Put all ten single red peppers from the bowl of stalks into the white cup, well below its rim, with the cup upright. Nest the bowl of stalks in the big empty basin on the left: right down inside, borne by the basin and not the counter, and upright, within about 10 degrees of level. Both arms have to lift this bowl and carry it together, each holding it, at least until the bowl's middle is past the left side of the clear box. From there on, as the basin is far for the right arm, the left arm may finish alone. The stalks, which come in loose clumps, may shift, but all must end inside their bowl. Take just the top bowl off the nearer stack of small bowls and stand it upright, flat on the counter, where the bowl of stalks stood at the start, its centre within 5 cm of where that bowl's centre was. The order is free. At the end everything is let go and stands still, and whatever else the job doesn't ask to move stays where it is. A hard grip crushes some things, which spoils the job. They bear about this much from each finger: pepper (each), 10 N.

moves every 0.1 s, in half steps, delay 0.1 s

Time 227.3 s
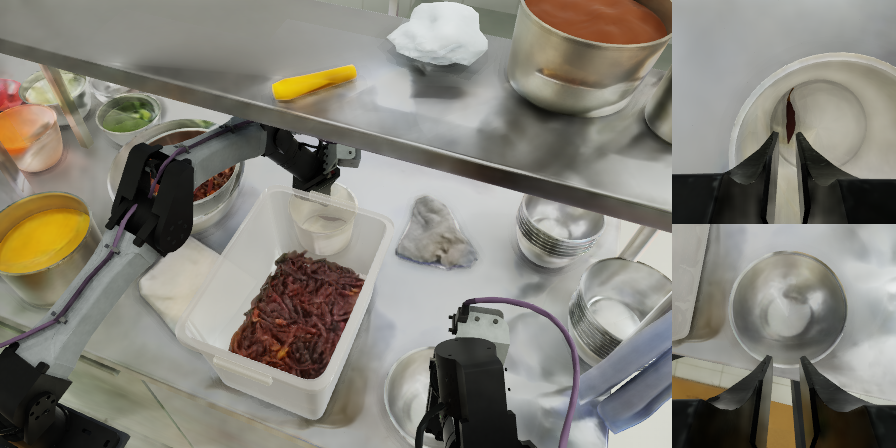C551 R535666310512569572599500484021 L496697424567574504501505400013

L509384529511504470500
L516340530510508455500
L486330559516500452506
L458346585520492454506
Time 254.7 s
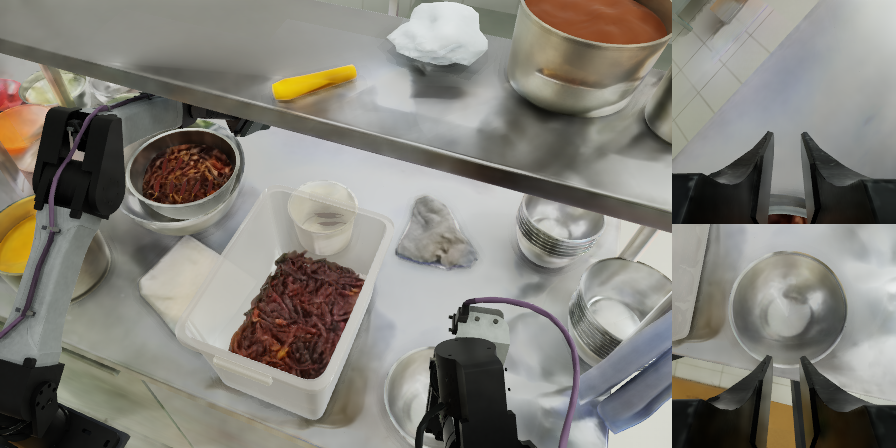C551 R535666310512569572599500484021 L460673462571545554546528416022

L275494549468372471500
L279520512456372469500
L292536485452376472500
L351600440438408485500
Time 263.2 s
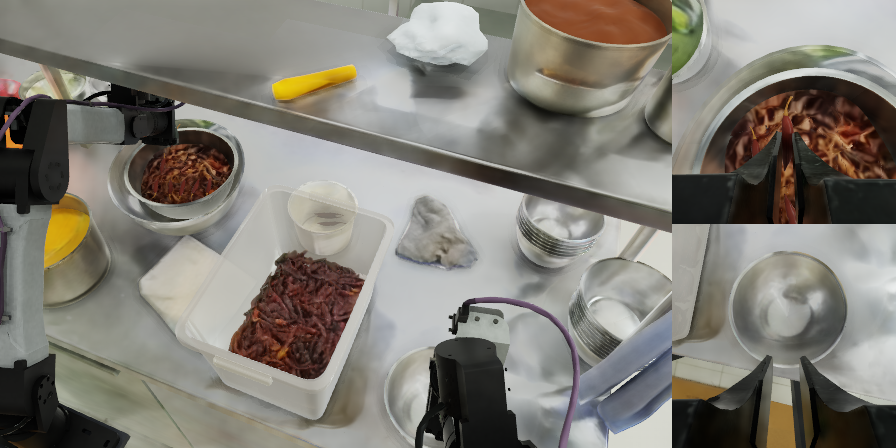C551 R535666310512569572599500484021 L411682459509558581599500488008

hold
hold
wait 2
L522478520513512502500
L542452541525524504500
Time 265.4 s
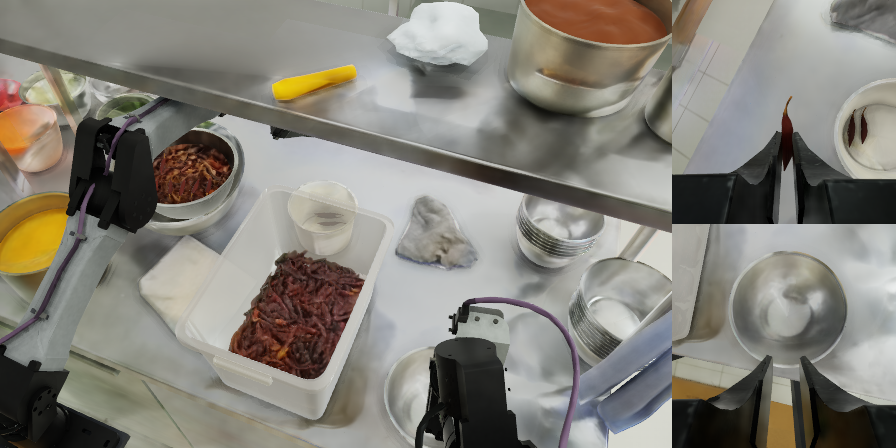C551 R535666310512569572599500484021 L492667441584550518509521403008

L514684408463508545500
L483692440473496552500
L468676457481492550500
L463656466486492547500
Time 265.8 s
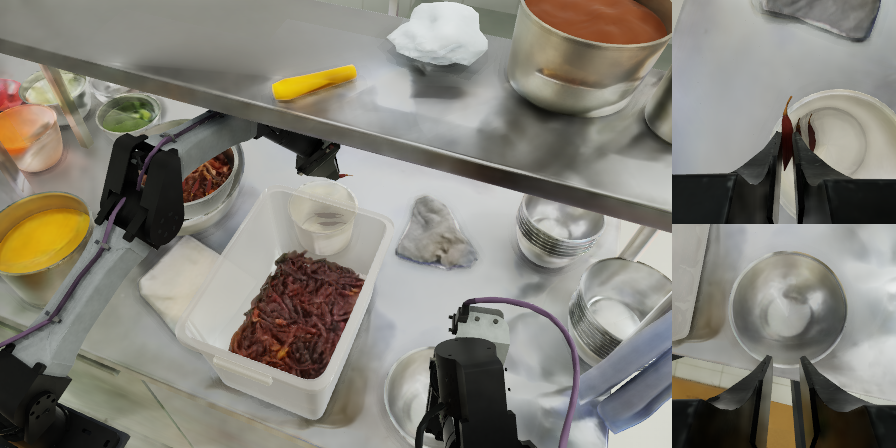C551 R535666310512569572599500484021 L500683427577564506499510401008

L461632466485494539506
L467624453479498532506
L483550475488500512505
L498478498497502492500
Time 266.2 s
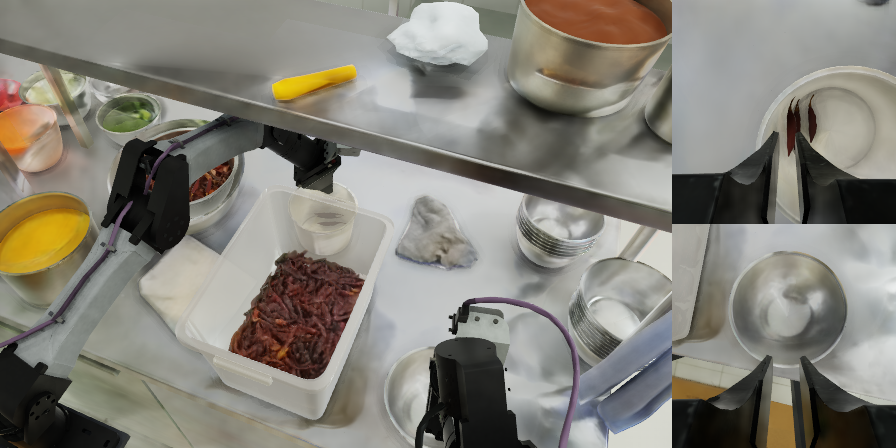C551 R535666310512569572599500484021 L497691427569571508501511401013

L499426508498504476500
L503376516499508460500
L472366546502500457509
L437382577507490460509
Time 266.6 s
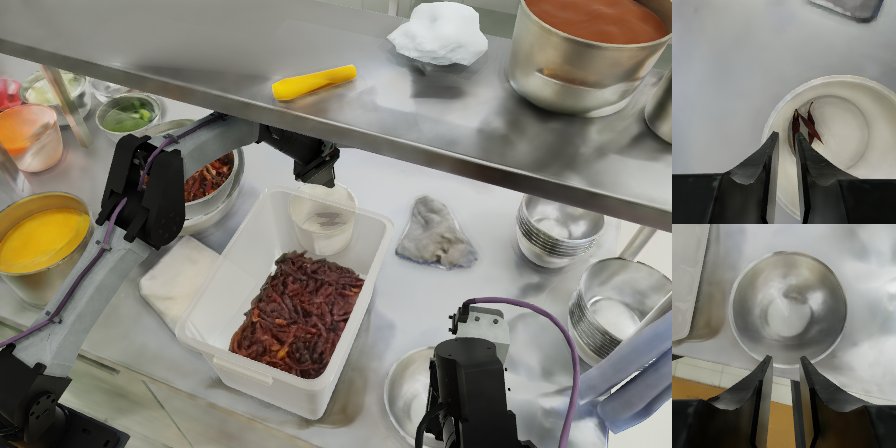C551 R535666310512569572599500484021 L498682428576564507499512401015

L389430616511468472505
L357474642514452479500
L348492650517438483500
L353484651525428481500
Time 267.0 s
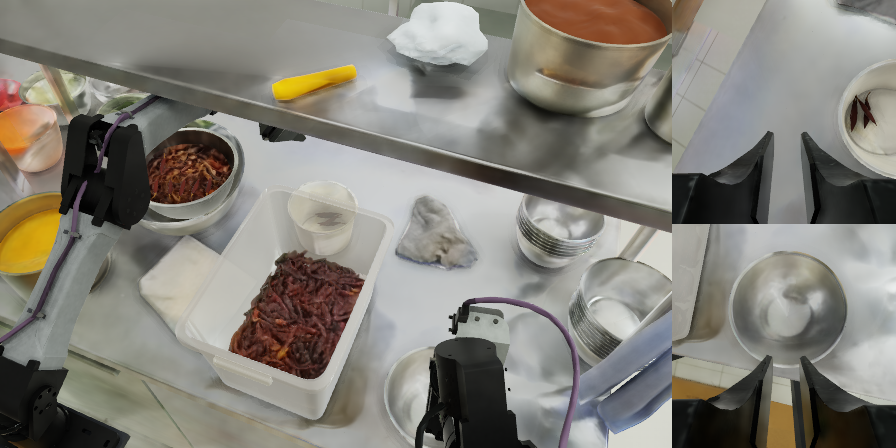C551 R535666310512569572599500484021 L480669447582551526518521404022

L346472640521412480500
L339456631516400477500
L321454612507386470500
L302462595498374464500
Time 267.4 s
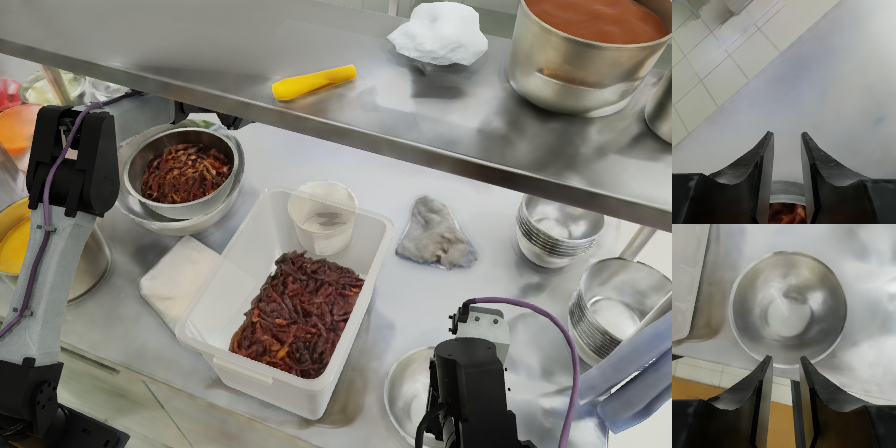C551 R535666310512569572599500484021 L455670465567544560555524420022

L277502551475360462500
L265536514456350461500
L285550480455358463500
L308554460458370469500
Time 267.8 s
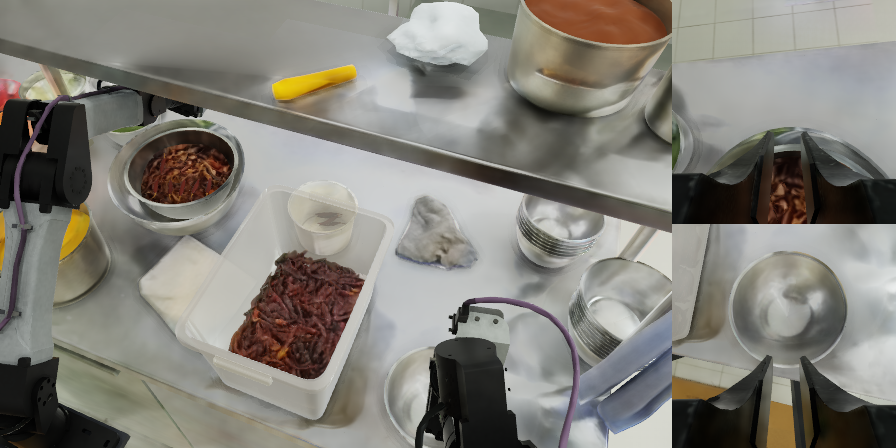C551 R535666310512569572599500484021 L420670472520547586597503475022

L364612423445404486500
L408666399432432496500
L447650412441458501500
L467622431456474502500
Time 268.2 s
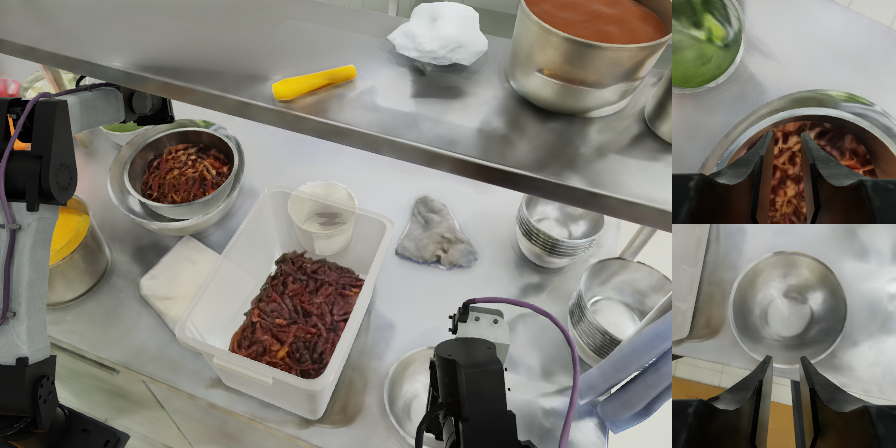C551 R535666310512569572599500484021 L406678465495561579599495509022

L477602451468482504500
L479592461474486505500
L479588465476486504500
L482588467476488504500
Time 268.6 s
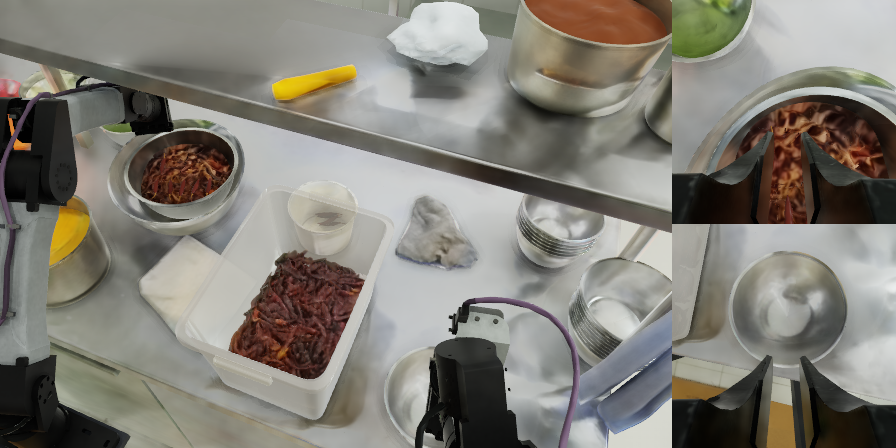C551 R535666310512569572599500484021 L404681462492566574599496515022

L484580470478490504500
L489560475484494503500
L494528487492496501500
hold
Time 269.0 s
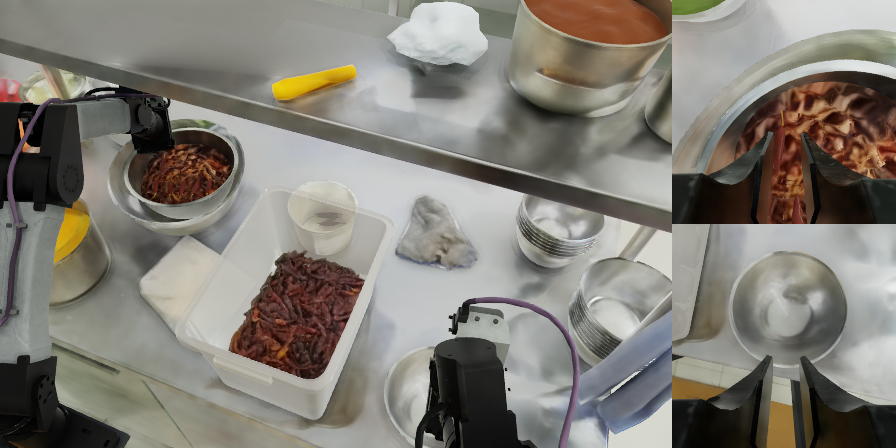C551 R535666310512569572599500484021 L402693457487574566598500519022

L499488508
L501488508
L501488508
L501488508
L501488508
L501488508
L501488508
L501488508
L501488508
L501490508
L501490508
L501490508
L501490508
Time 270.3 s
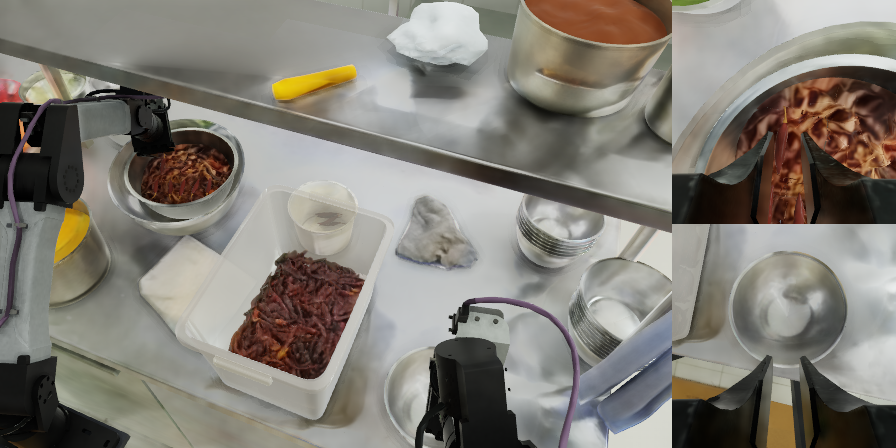C551 R535666310512569572599500484021 L402693457487574566598500520022

L501494504
L500496502
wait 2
L497514494498498500500
L496530489494496501500
L493538485494494501500
L492550479490494500500
L492550479490494502500
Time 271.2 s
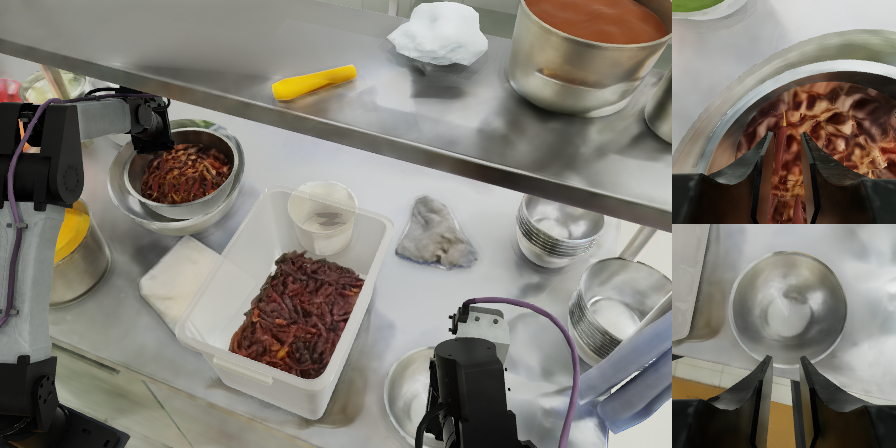C551 R535666310512569572599500484021 L402692457487573567598499520022

L492550479490494502500
L492548479490494502500
L492548479490496502500
L492548479490496502500
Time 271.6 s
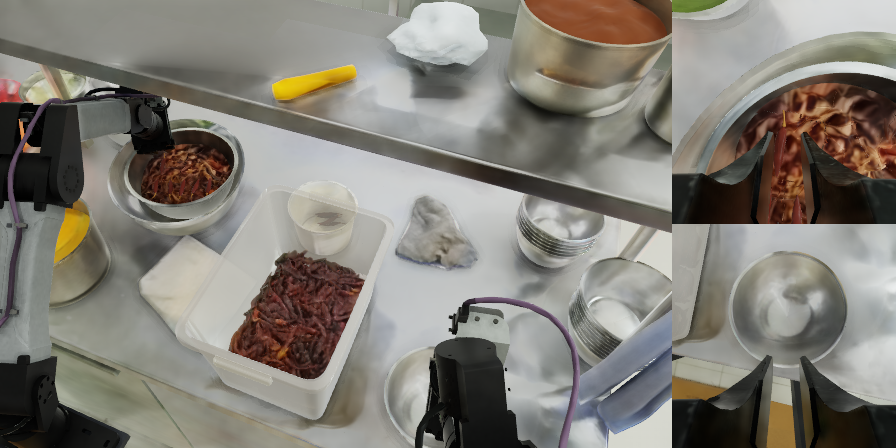C551 R535666310512569572599500484021 L402692458486573567598499521022

L492548479490496502500
L494546479490496502500
L495534483492498501500
L497514492
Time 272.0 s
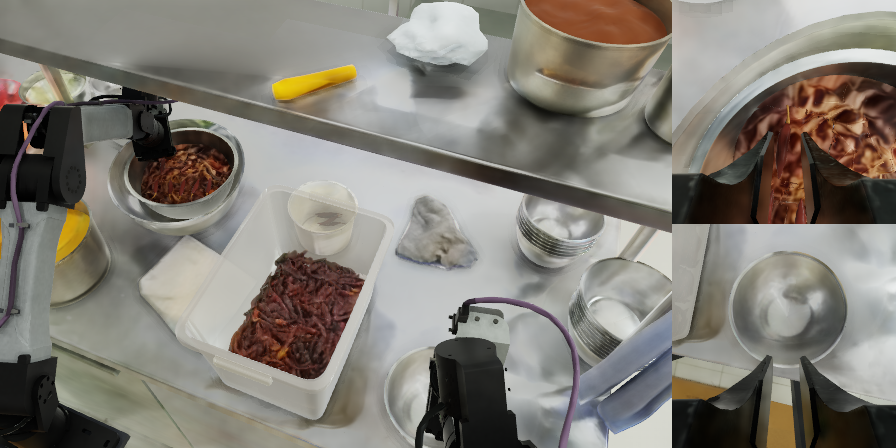C551 R535666310512569572599500484021 L402697456485575564597500522022

hold
hold
L498500498498500500486
L500500498498500500486
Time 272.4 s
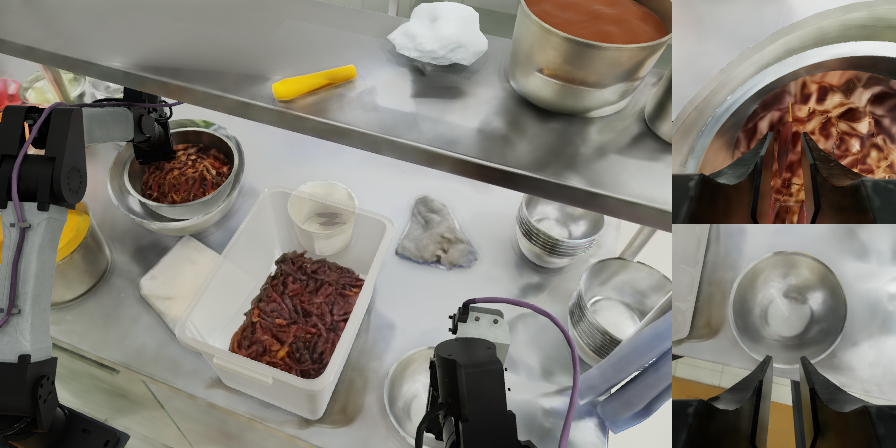C551 R535666310512569572599500484021 L402698455485575564597500523016

L497500496498500500492
L499500496
L500500498
hold
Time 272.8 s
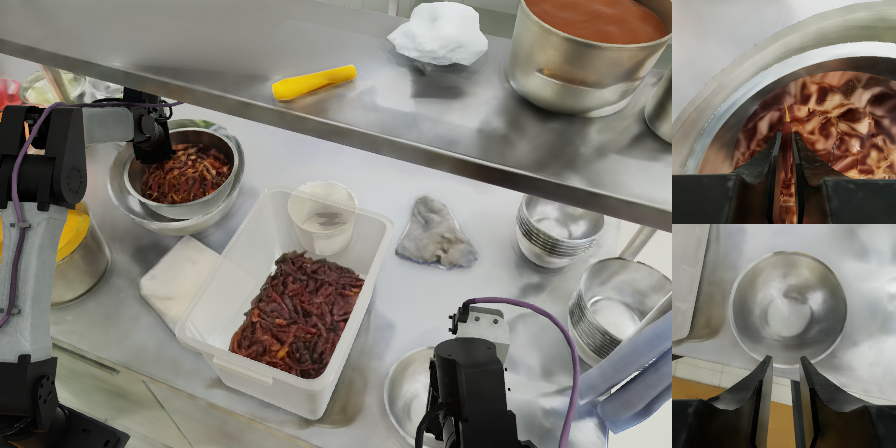C551 R535666310512569572599500484021 L402698455485575564597500523008

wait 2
L500442510510500500500
L500384524520500498500
L501358536535500500500
L503332550549500499500
L503332550555500502500
L505344548557500502500
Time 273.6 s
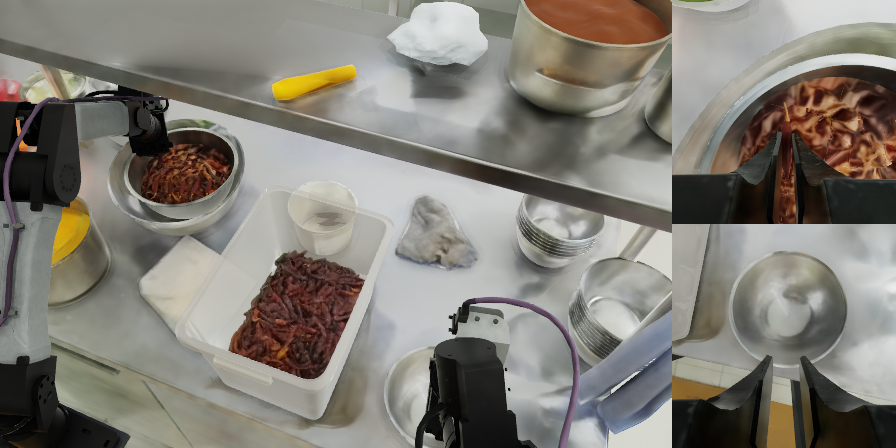C551 R535666310512569572599500484021 L401690456484571568597499523008

L505370538551500503500
L508382533547500504500
L510438521529502503500
L510486508511504504500
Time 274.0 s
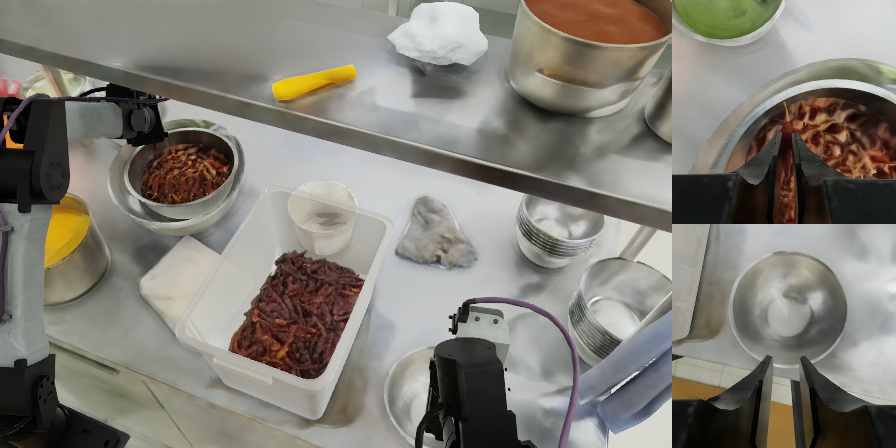C551 R535666310512569572599500484021 L400683458482561577597497525008

L510484508509504503500
L510478510509504503500
L512478510509504503500
L512478512511504502500
L512478512509504503500
L512478510509504503500
L508478511509504503500
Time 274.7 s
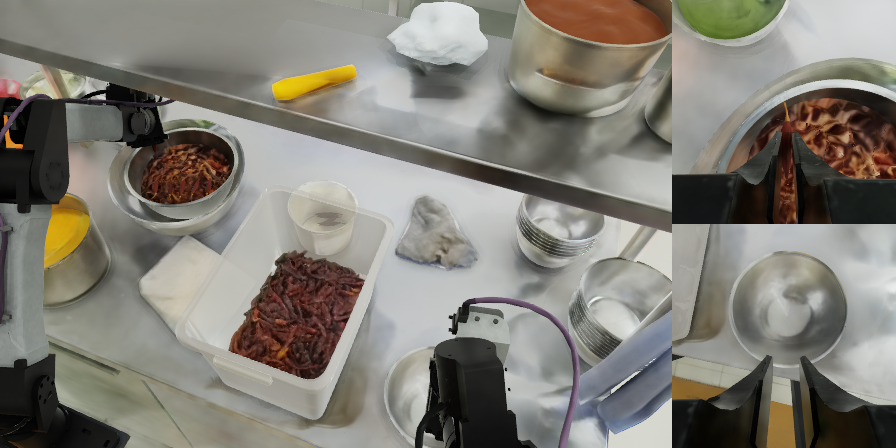C551 R535666310512569572599500484021 L399684458481561577597498525008

L508480511508504501500
L508482509508502501500
L509484506
L509486503
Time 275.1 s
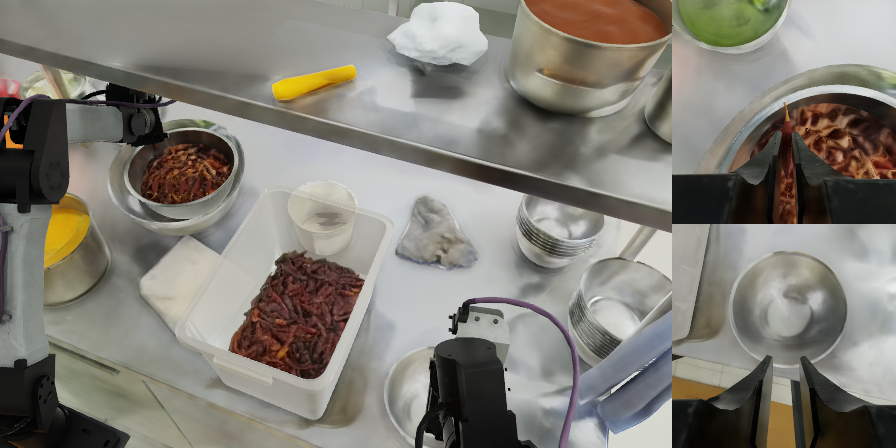C551 R535666310512569572599500484021 L399683459481559579597498525008

L506488501
L504488501
L500488502
L498486502
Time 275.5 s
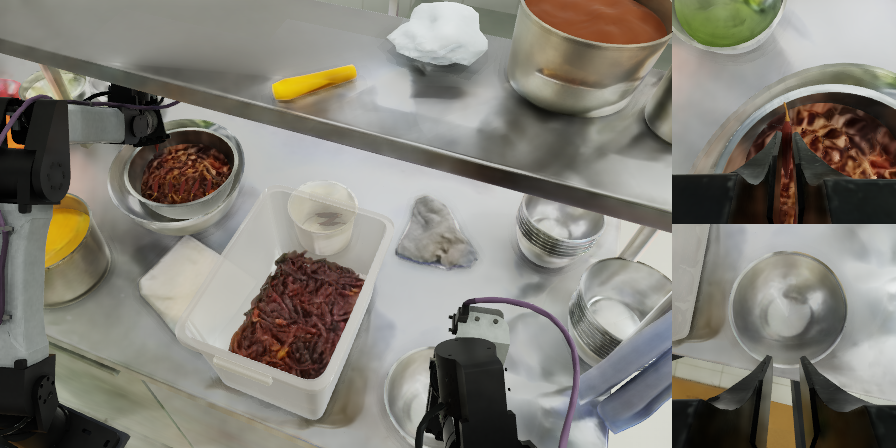C551 R535666310512569572599500484021 L400683459482558579597498524008

L498486502
L498488502
L498488502
L498488502
L500492500
L500496500
hold
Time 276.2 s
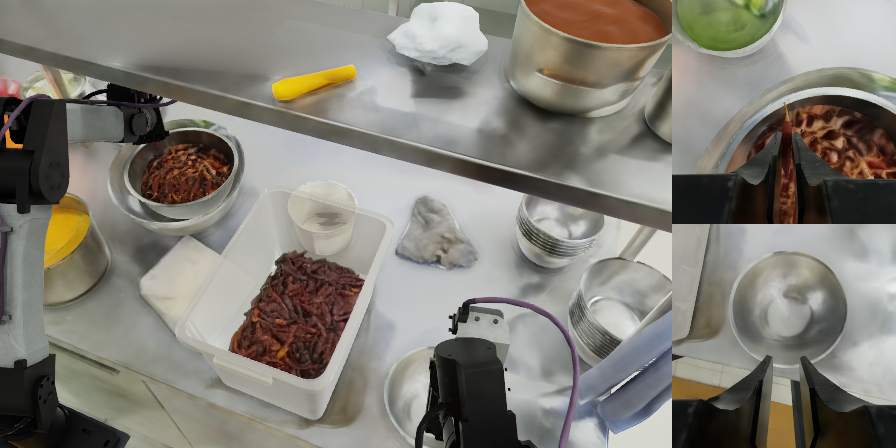C551 R535666310512569572599500484021 L400681459482557580597497524008

hold
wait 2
L522480522508514501500
L545456547519528503500
L598452559525564512500
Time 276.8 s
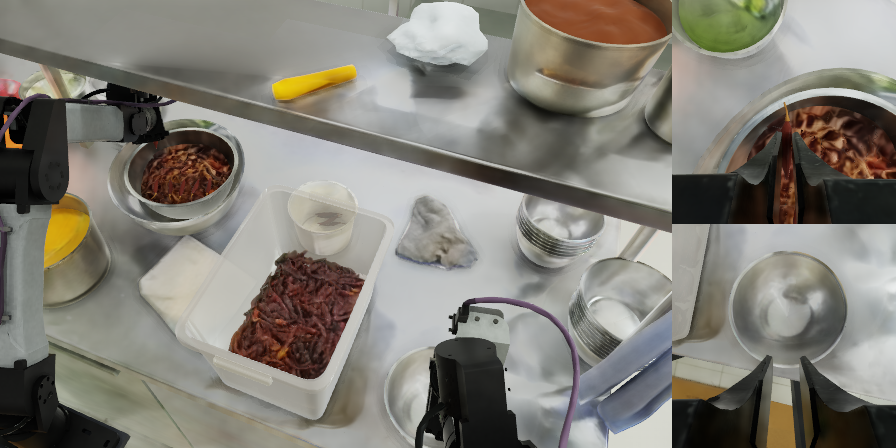C551 R535666310512569572599500484021 L401681459482557580597498523008

L649454569530594517500
L691472557531618527500
L712498539532630533500
L711542507520630533500
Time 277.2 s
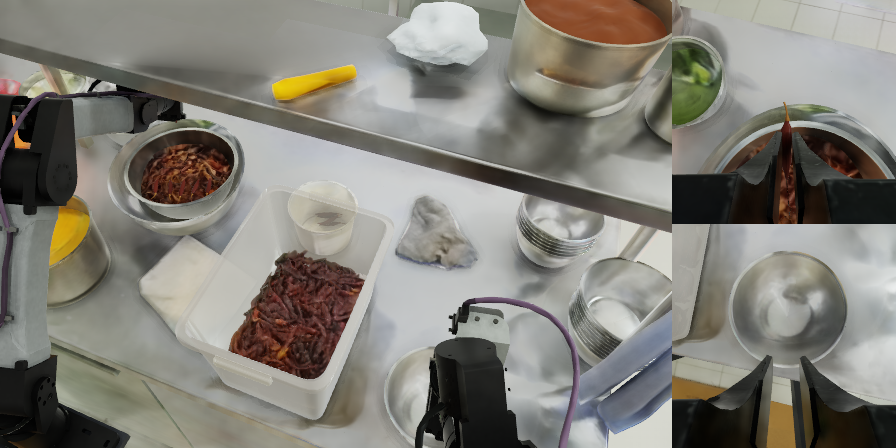C551 R535666310512569572599500484021 L419669468511543590599507485008

L700570480510626533500
L687570458505620530500
L680566441501614526500
L667568413487604519500
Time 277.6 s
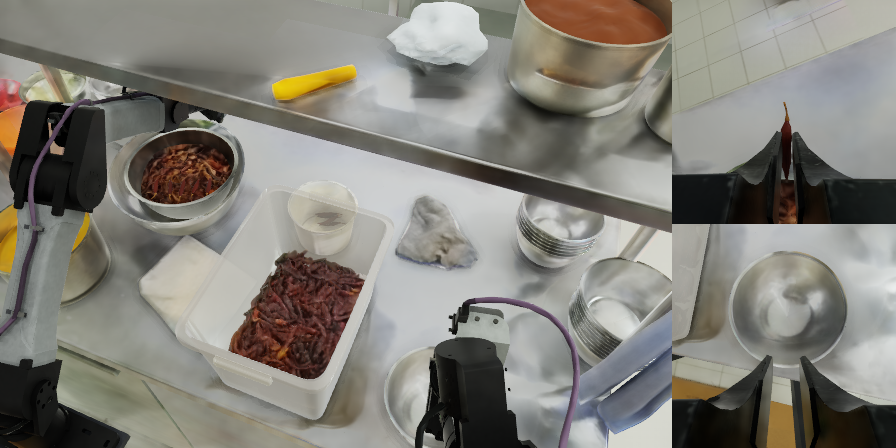C551 R535666310512569572599500484021 L448668469552539576573525437008

L657578390474596515500
L641588361460588513500
L632592342452582513500
L634596317446576514500
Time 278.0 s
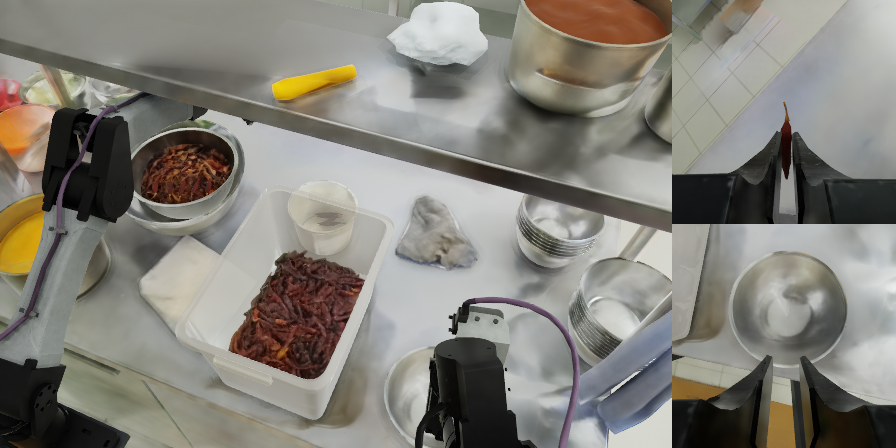C551 R535666310512569572599500484021 L472666459576545548538530412008

L637596302443572512500
L608626320447554522500
L574652348452538529500
L525676390460518538500
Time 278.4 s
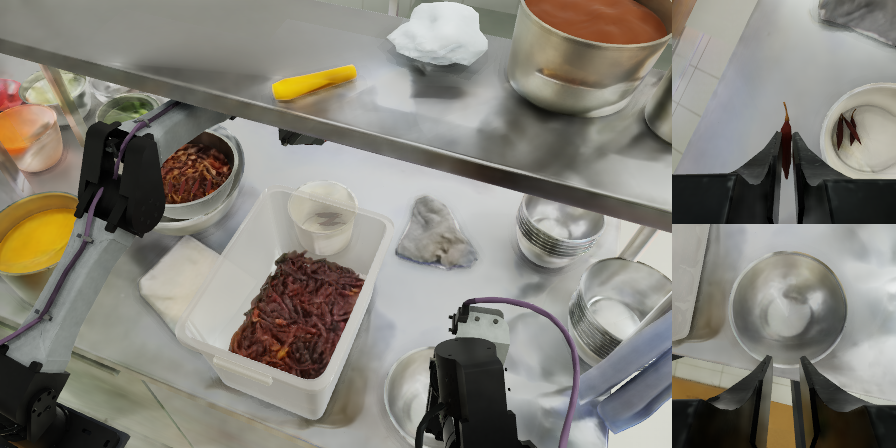C551 R535666310512569572599500484021 L495670437582555517507519402008

L489684429469504542500
L471670450477498543500
L465656462481496542500
L462638460480498534506
